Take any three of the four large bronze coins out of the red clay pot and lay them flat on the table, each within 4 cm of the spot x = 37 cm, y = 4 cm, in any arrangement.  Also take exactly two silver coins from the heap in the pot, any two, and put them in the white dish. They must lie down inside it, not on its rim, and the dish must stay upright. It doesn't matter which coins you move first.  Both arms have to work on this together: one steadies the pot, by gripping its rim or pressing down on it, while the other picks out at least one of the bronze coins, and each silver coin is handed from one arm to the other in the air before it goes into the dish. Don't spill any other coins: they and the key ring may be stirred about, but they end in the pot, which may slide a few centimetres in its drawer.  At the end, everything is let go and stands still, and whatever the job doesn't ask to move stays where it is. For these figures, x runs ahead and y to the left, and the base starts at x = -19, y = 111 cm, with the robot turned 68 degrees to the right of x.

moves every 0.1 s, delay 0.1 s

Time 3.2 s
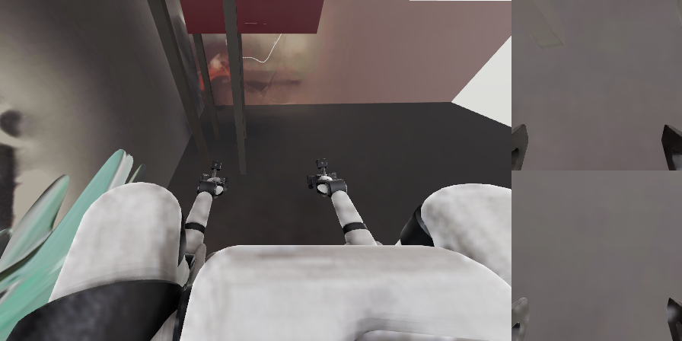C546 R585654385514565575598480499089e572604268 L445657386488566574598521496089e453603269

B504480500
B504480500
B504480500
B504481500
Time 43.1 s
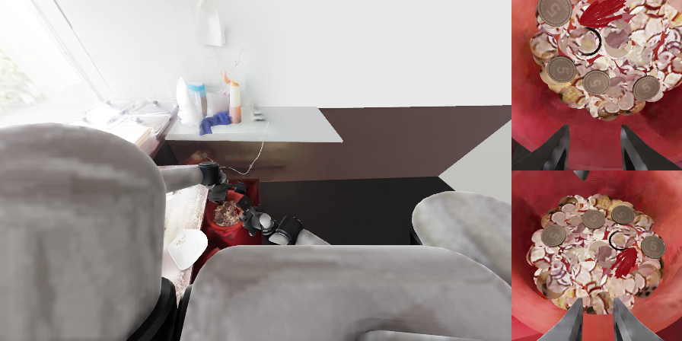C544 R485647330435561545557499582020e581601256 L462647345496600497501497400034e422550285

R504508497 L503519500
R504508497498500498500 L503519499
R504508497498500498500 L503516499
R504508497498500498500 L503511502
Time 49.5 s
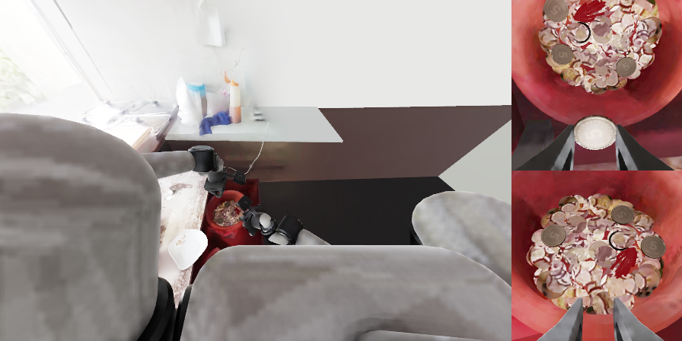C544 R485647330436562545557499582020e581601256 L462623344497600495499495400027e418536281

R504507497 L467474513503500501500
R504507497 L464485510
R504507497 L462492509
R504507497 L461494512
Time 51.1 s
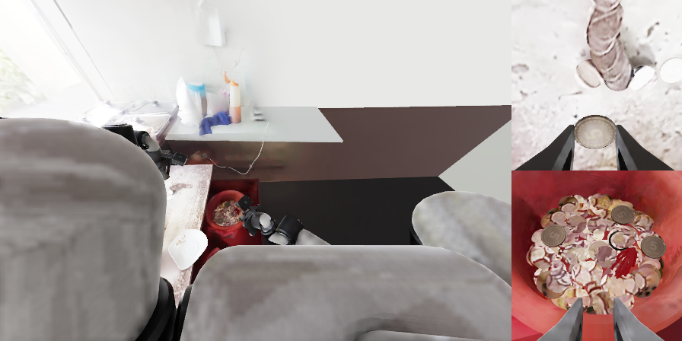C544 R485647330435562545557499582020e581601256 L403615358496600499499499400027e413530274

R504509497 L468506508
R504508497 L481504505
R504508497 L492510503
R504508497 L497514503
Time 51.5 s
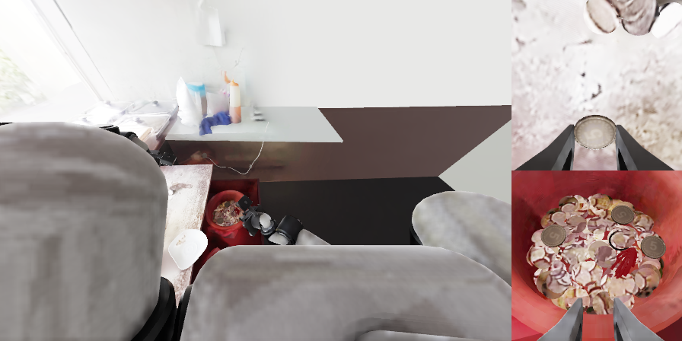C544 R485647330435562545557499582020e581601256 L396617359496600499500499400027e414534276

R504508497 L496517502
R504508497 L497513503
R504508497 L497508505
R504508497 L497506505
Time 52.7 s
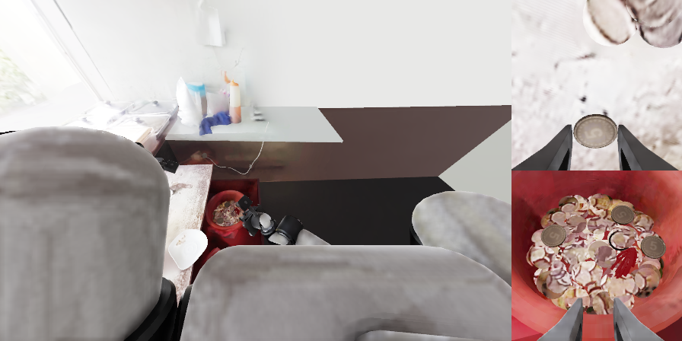C544 R485647330435562545557499582020e581601256 L395627359496600499499499400036e415539279

R504508497 L498499502
R504508497 L498499502
R504508497 L499499502
R504508497
R504508497
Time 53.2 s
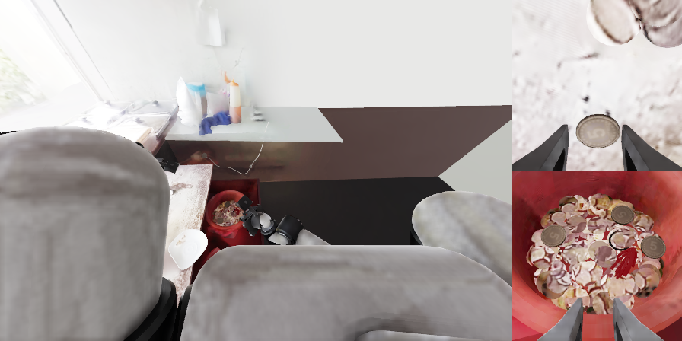C544 R485647330435562545557499582020e582601256 L395627360495600500499500400035e415539279

R504507497
R504507497
R504507497
R504507497
R504507497
R504507497
R509493497 L499497500
R515479497498498499500 L500494500
R516473498 L501493500
R519475507501495503500 L504480500500505501500
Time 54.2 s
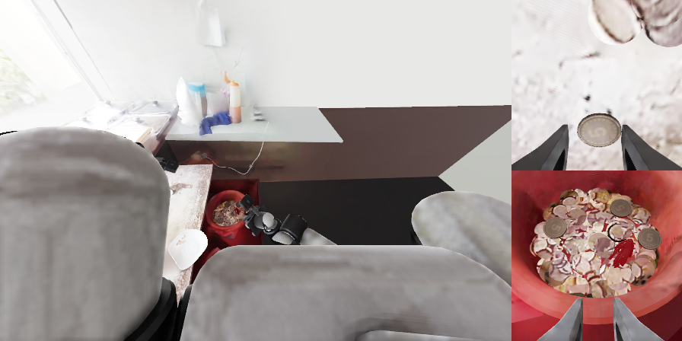C544 R490642329436563544556499583020e586599256 L395627360495600500499500400035e415538278

R524479511501492505500 L506469500501510502500
R529483515502492504500 L508463501501513502500
R527481513502492505527 L518474499501513502500
R526481512501491506527e531471511 L530488495500513502500
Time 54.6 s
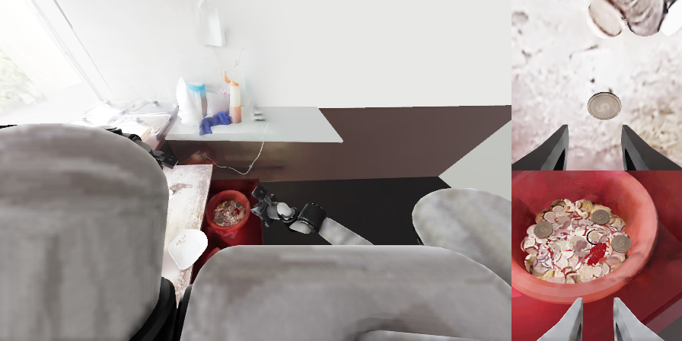C544 R499635334428557539547501588030e596592258 L398615360492600503485502401035e413533275

R527482513501492505516e529470512 L535494495501513502500
R527482514502492504500 L534495497502512503500
R528484514501492504500 L532494498502511503500
R527484512500492504500 L533495499502511503500
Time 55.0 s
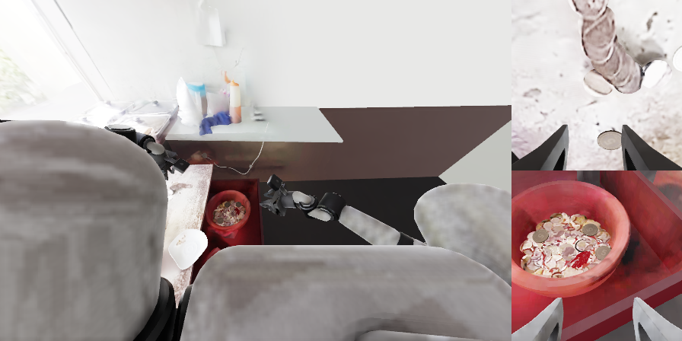C544 R511626341419550531536501593045e606582261 L415616359490599507466503406035e413529272

R517489508501496502500 L520496499501507502500
R516489507501495503500 L521497498501507501500
R519485509500493505500e511480507 L527496499501509502500
R529483515501493504500e513477508 L538498497501512502500
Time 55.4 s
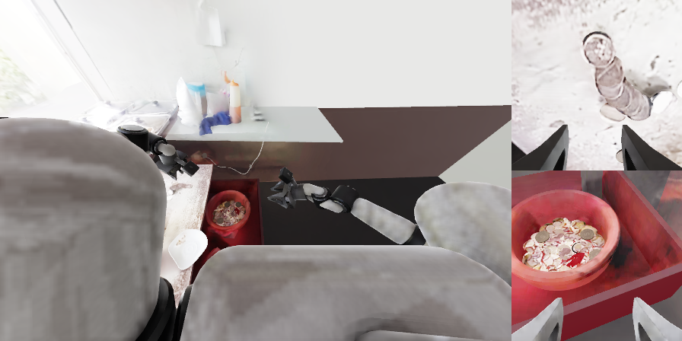C544 R517623343415546525529502596045e610577262 L423615357488599509457503410035e413528272

R519487511501495502500 L525497499501508501500
R506494504 L524497499501507502500
R498498498 L528497499501509503500
R497498497 L539498497501512502500
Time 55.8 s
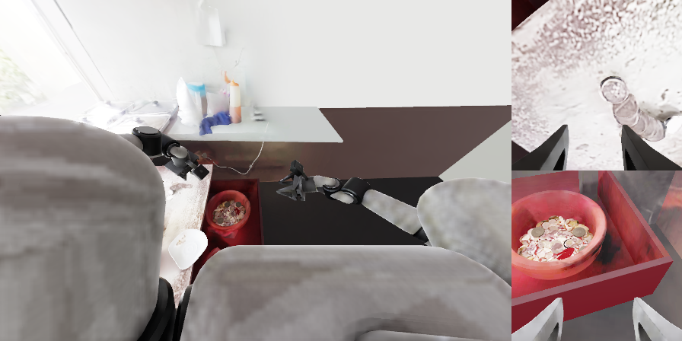C544 R523620347414545523526499597045e612573264 L434615357487598513446504416035e413528272

R498498498 L525497498500508501500
R498498498 L523498497500508502500
R498498499 L528497497500510503500
R499498499 L538498495500512503500
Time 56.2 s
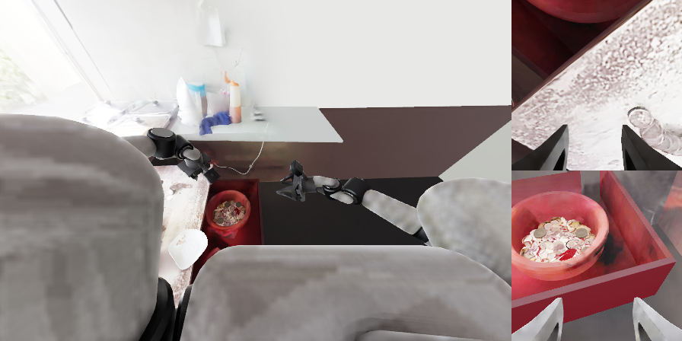C544 R522619347413544523526500597045e612573264 L448615356487598517434504425035e414529274

L526498498500508501500
L523501498501508502500
L527505498501511503500
L532507496500512503500e503514509
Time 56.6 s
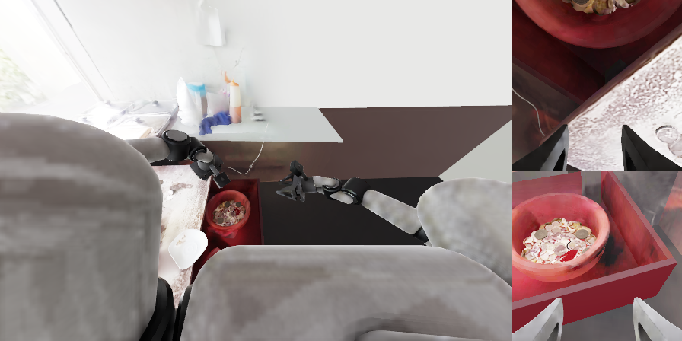C544 R522619347413544523525500597045e612573264 L456616356486597520426504432035e415532277

L527516497500514503500e504519509
L518529496500515503500
L512528496500512502500
L505530496500510502500
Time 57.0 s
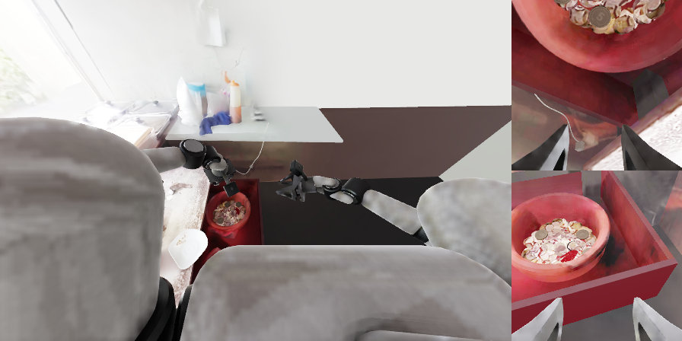C544 R522619347413544523526501597045e612573264 L465624356487596525415503447035e417539280

L501534497500510502500
L499540497499510503500
L500526496498506502500
Re501495503 L501524496498503500500
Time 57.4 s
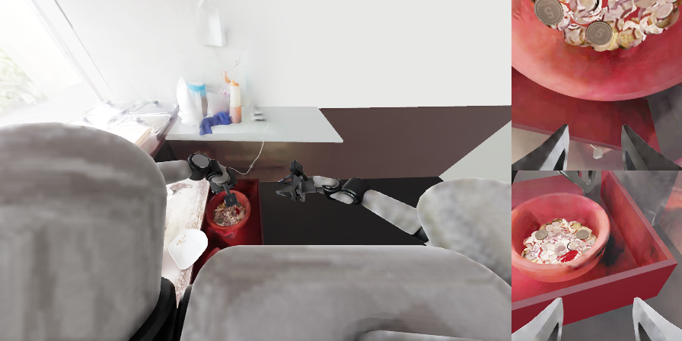C544 R522619347413544523526501597045e612573264 L465637355487595527410500456035e419546282

Re501494503 L498528499
L495535498
R502500503 L497525497
R501500502 L501519498
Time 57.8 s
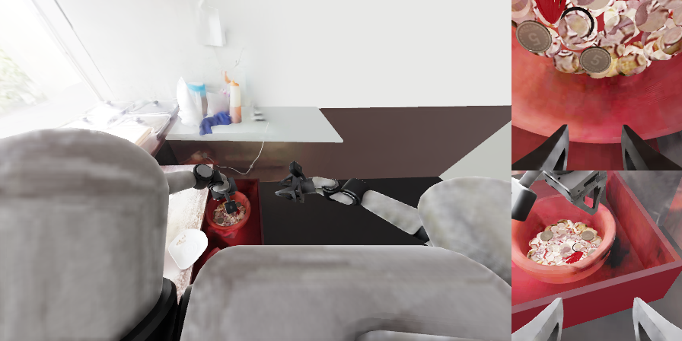C544 R521620346413544521525502597045e612572264 L465648355488596527410501457035e421552283

L502517500
L501518499
L501515499
L500511500
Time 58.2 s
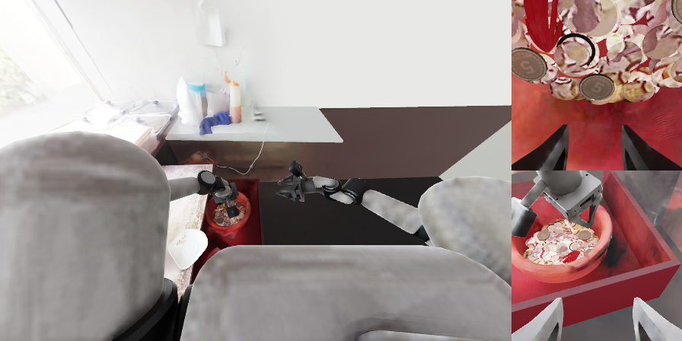C544 R522619346413544522525501597045e612572264 L466655354488596526409501458035e423556284

L500508501
L499507501
L499506501
L499506502
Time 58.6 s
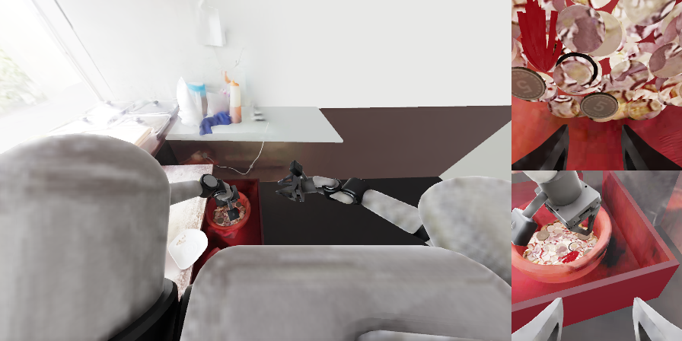C544 R522619347413544522525501597045e612572264 L466658354489596526409500459035e424558284

L498506502
L498503502
L498500502
L498498503
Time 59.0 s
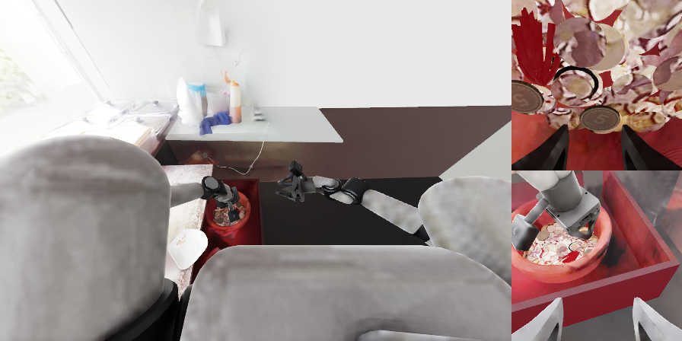C544 R522619346413544522525501597045e612572264 L466660354489596526409501459035e424560284

L498498503
L498499501
L498499501
hold
hold
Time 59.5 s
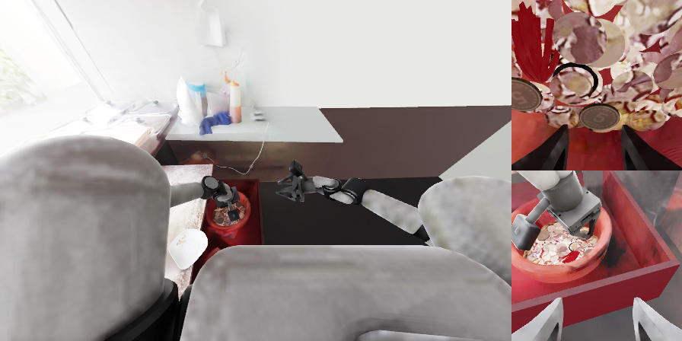C544 R522619346413544522525501597045e612572264 L466660354488596526409500458035e425560284

hold
hold
L499502500500501501500
L498504501
L497506502
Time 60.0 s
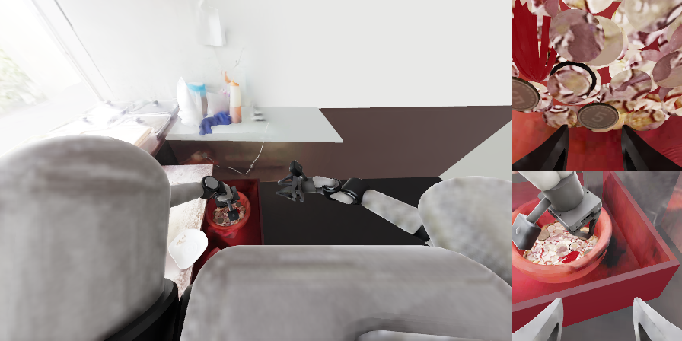C544 R522619346413544522525501597045e612572264 L465660355487596526409499458035e425560285

L498504501
L500504500
L502506498
L501505498
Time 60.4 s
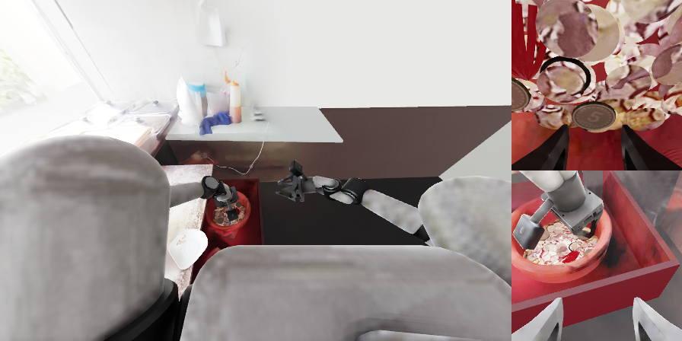C544 R522619346413544522525501597045e612572264 L464662355487596526409499459035e425561285

L501502499
hold
hold
hold
hold
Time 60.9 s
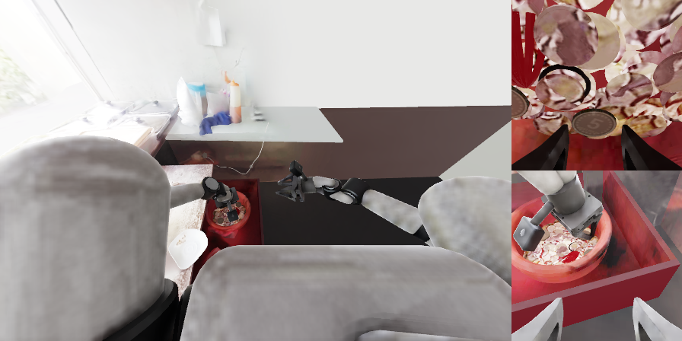C544 R522619346413544522525501597045e612572264 L464662355487596527409499459035e426561285

L501502499
L501503500
L501502500
hold
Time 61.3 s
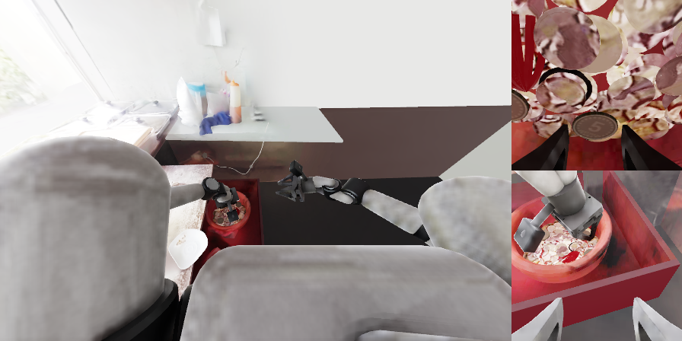C544 R522619346413544522525501597045e612572264 L465663356487596527409499459035e426562285

hold
hold
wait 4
L500500499500500500488
L500500499500500500488
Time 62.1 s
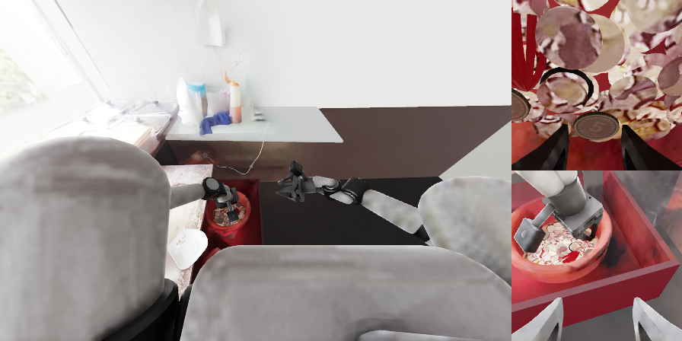C544 R522619346413544522525501597045e612572264 L465663356488596527409500459028e426562285

L499500499500500500493
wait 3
L500497499500500500506
L500495500
L501485500
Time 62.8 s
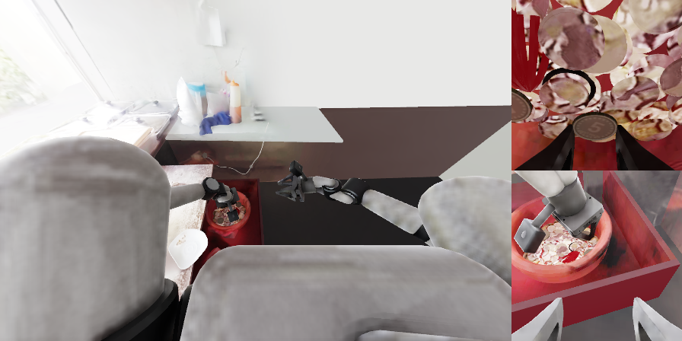C544 R522619346413544522525501597045e612572264 L465662355488596527409500459027e425560285

L505475501
L504469501
L500468502
L496480501
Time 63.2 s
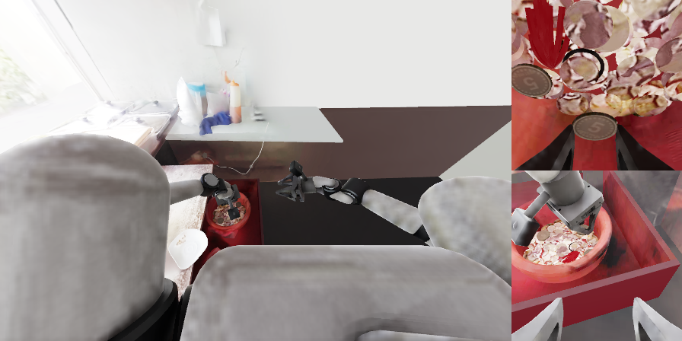C544 R522619346413544522525501597045e612572264 L467654355489596527408500460027e424557284

L497491502
L499496501
L500497500
L500497500
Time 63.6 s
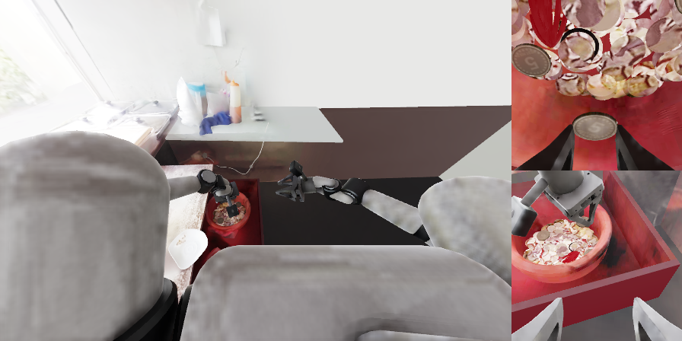C544 R522619346413544522525501597045e612572264 L466652355488596527409500459027e423555284

L500497501
L500498500
L500498501
L500498501
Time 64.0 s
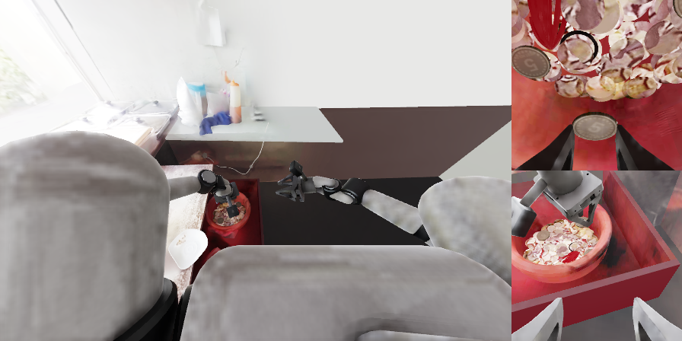C544 R522619346413544522525501597045e612572264 L466652355488596527409500459027e422553283

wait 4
L500475500
L500452500
L499436505502498500500
L495437504502496500500
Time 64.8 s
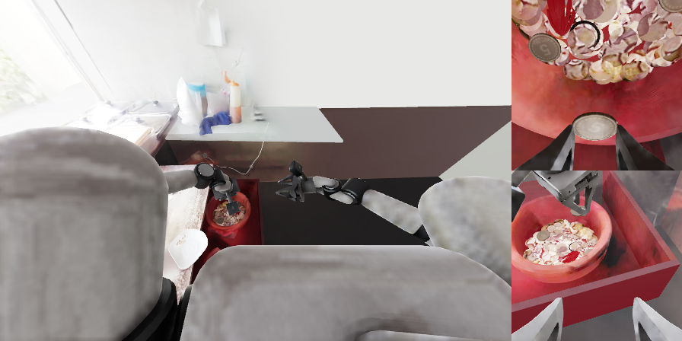C544 R522619346413544522525501597045e612572264 L467638354488596526409500458027e419546282

L488441503501494500500
L481442505502492501500
L469460506502493502500
L464479504502494501500
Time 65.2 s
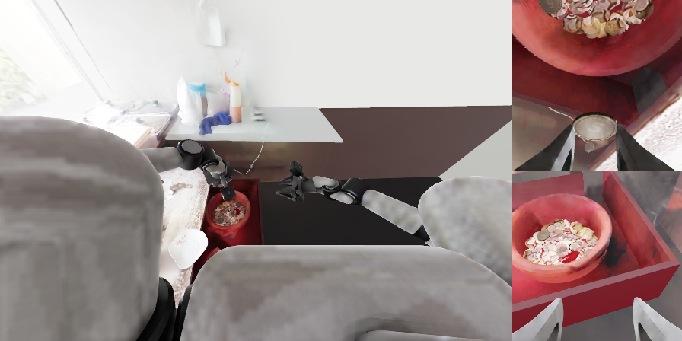C544 R522619346413544522525501597045e612572264 L461617354485595526413500450027e416534277

L460492500500495500500
L473495500
L472496503501498500500
L469497503501498500500
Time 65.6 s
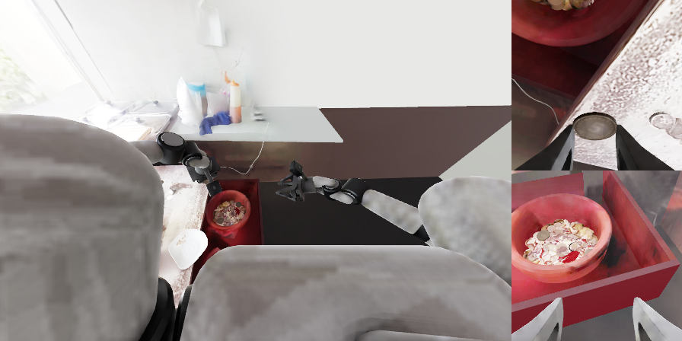C544 R522619346413544522525501597045e612572264 L448615354484596525416500446027e413528272

L460497502501496500500
L470498502501497500500
L473498501500497500500
L469500500500497499500
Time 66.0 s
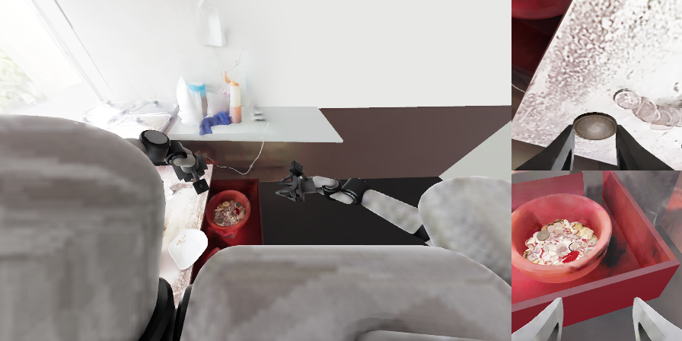C544 R522619346413544522525501597045e612572264 L436615354482595524419500441027e412525269

L461499501501497499500
L470499501
L473499501500498500500
L469499501500497500500
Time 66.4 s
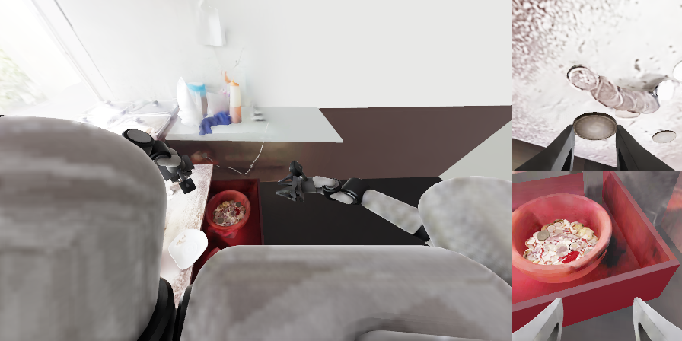C544 R522619346413544522525501597045e612572264 L424615354481595524421500438027e412524267

L461499501500496500500
L473499500
L474501500500498499500
L470503500501497499500
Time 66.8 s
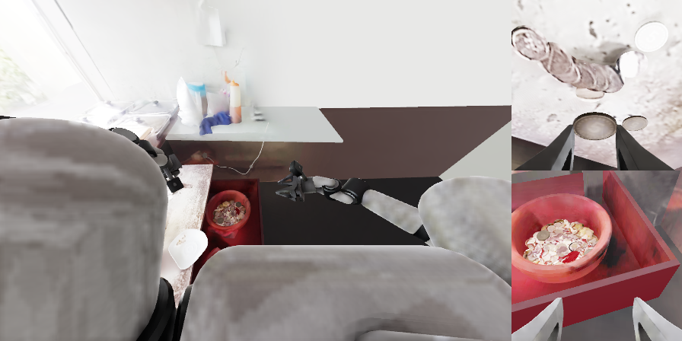C544 R522619346413544522525501597045e612572264 L412615354480595523424500435027e412524266

L463504500501496500500
L475503499
L487510501500499500500
L494515502
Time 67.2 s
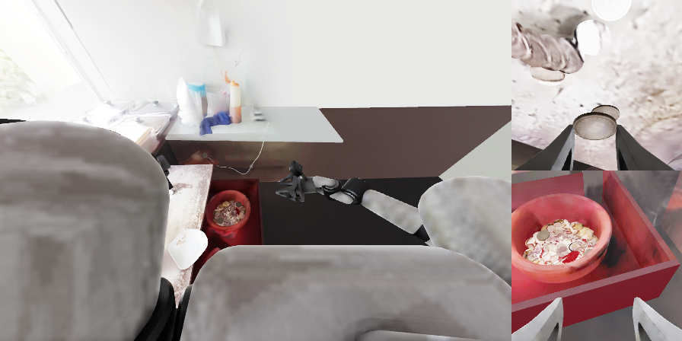C544 R522619346413544522525501597045e612572264 L403618353479595522427500431027e411526267

L495518501500499500500
L497515502
L496510503501499500500
L495507503
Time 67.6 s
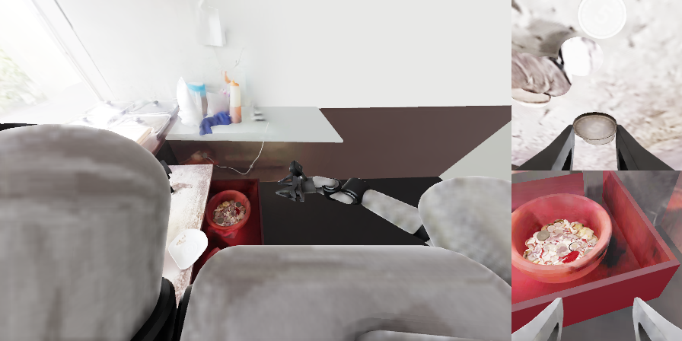C544 R522619346413544522525501597045e612572264 L402623353479596521428499431027e411528268

L496506504
L497504504
L498505503
L498506503
